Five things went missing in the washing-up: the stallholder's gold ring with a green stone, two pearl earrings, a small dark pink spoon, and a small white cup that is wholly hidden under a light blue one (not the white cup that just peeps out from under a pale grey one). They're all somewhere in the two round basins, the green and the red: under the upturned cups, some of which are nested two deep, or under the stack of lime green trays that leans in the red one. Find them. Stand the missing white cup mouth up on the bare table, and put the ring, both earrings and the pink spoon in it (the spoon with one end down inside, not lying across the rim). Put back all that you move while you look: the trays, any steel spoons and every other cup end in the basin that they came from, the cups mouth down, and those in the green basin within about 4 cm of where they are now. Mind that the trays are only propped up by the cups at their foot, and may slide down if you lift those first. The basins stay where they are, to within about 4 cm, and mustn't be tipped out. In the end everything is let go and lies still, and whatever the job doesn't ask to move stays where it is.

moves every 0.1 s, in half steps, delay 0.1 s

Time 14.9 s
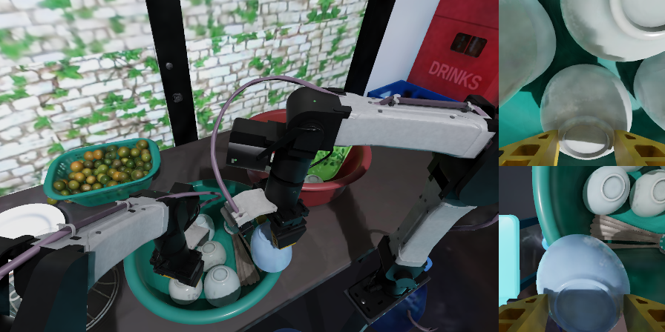C543 R510610322484598490451501587050 L463652321500600499593500464036

L500500500500502500464
L500502500500502500464
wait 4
L502482514504500500490
L505464527510500498490
L505434527510502498490
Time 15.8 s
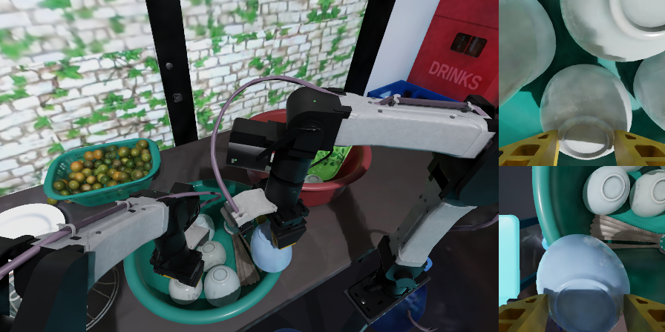C543 R510610322484598490451501587050 L463652321500600499593500464036

L505406527512502499490
L503378521512502499490
L503358521514502498490
L500364509512502499490
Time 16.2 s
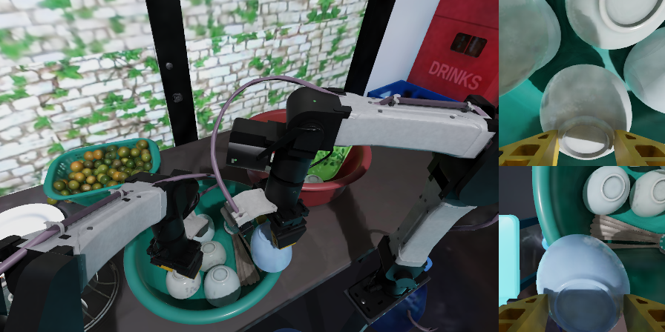C543 R510610322484598490451501587050 L463644321499600495593499464036

L494384493504502502490
L489404477496502505490
L487412476493502506490
L490436493
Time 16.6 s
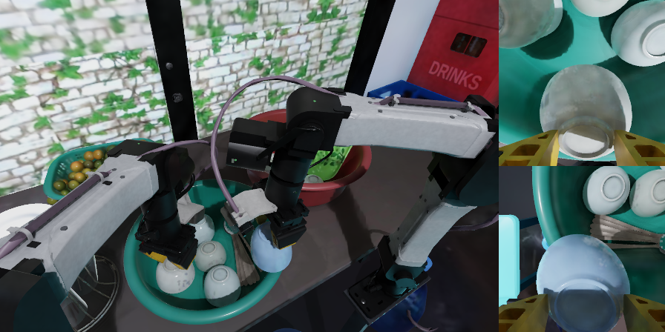C543 R510610322484598490451501587050 L463626317498599488593498464036

L493460506507502503490
L494478508508502502490
L494480508505502503490
L495480506505502503490
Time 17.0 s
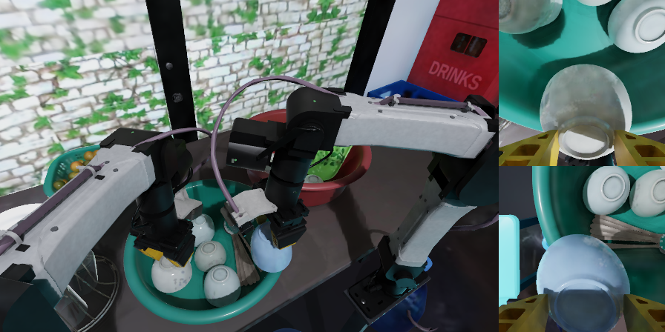C543 R510610322484598490451501587050 L462622316497599487593498464036

L495480506505502503490
L495484506505502503490
L494490504
L495494502
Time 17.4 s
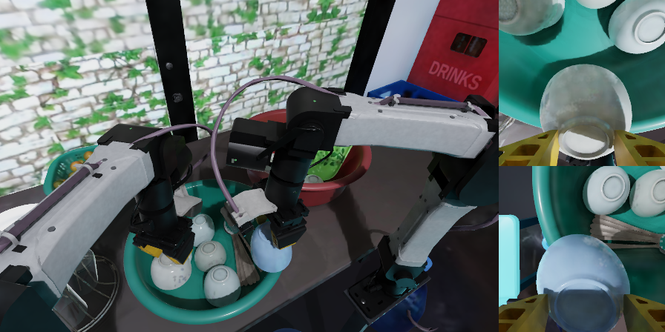C543 R510610322484598490451501587050 L462620316497599488593499464036

L497496501
L498496499
L498496499
hold
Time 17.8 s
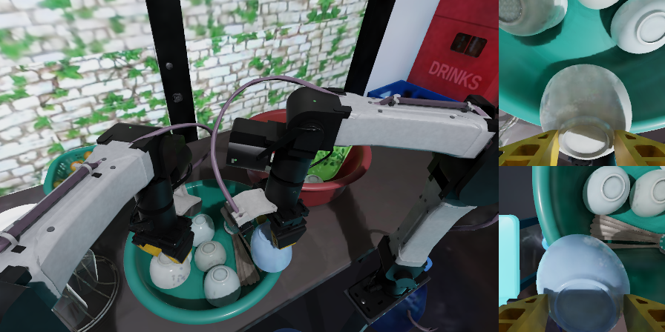C543 R510610322484598490451501587050 L462620317496599489593500463036

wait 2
L472482522523508480490
L444466545542516462490
R466486497 L422456554555526448490
R429470496 L425460547555538444490
R391482493 L440468549556546438490
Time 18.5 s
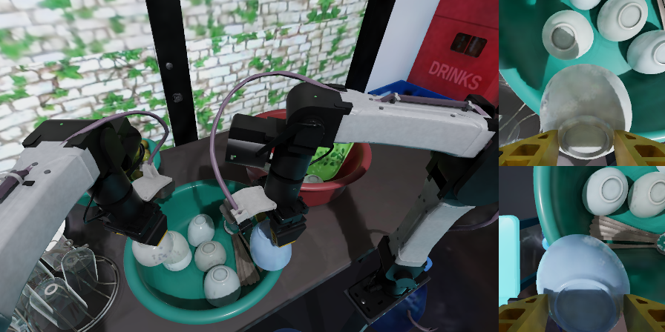C543 R508606322483598490451500587050 L449612325510599513592496460036

R374510490 L451468554559550435490
R373522485498500495490 L457462559565552431490
R371522484498502499490 L457456573572552430490
R369518483499502511490 L453446582579550431490
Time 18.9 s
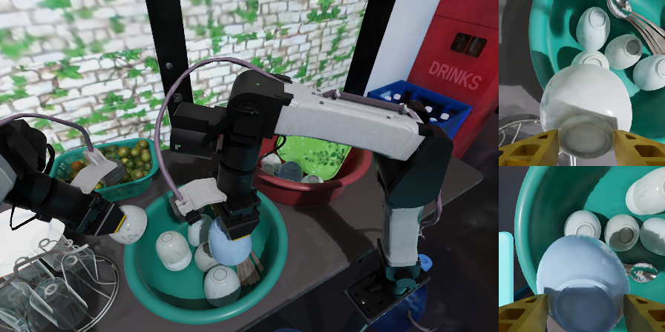C543 R487604323481598490451500587050 L434608332540585534581484444036

R368518480500502520490 L451436581584546429490
R384544479500502515490 L472446564568534448490
R392568481499500511490 L491460547555520468490
R435610483499500488490 L507466528539510483490
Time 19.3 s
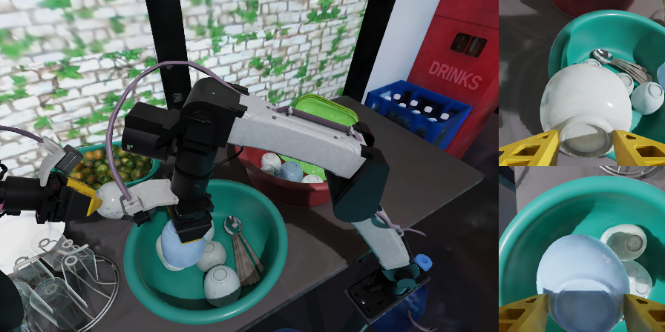C543 R469604322470595490452494587050 L425603340567560543565479427036

R467638485498500471490 L509472518525504485490
R490654484499500469490 L507482514516502485490
R496664485499500473490 L506486511510500487490
R508648484499502478490 L506490511508498488490
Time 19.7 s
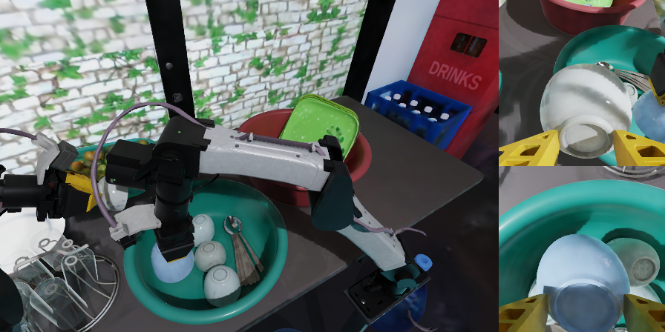C543 R459623322476597490451497587050 L425600343571552547561488422036

R516618485501502483490 L503496508502498490490
R511584485500500491490 L502500505500498491490
R511562485501500494490 L500504504
R511542485 L499506502
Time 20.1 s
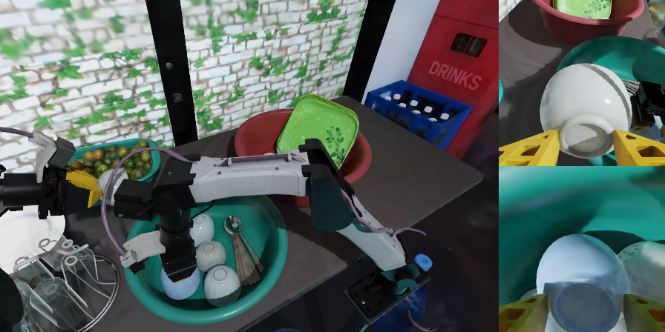C543 R459641322483598489452501588050 L426598344573547549560488421036

R511532485 L500504500
R510520487 L501504498
R509512486 L501504498
R509508486 L501506498
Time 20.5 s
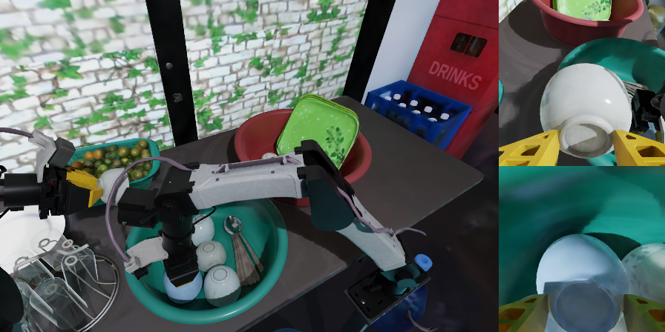C543 R460645322484598489452502588050 L426598344574547549561487421036

R509508486 L501504498
R509508486 L501504498
R509506486 L498504499
R505502489
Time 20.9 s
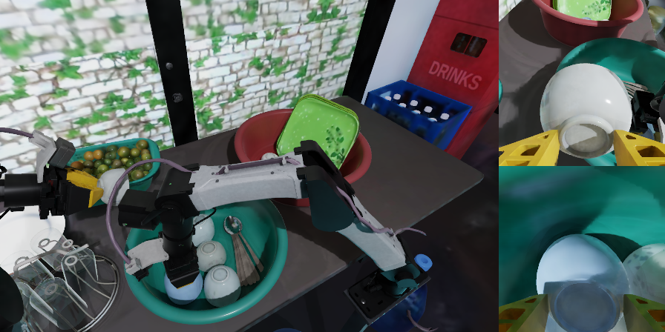C543 R460646321484598489452502587050 L426599344574547549561486422036

R503498495
hold
hold
hold
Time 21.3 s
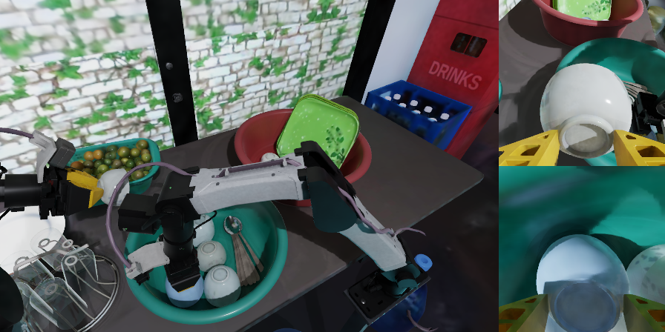C543 R461646320485598489452502587050 L426599344574547549561486422036

hold
hold
hold
R500500500500500500518
R500500500500500500518
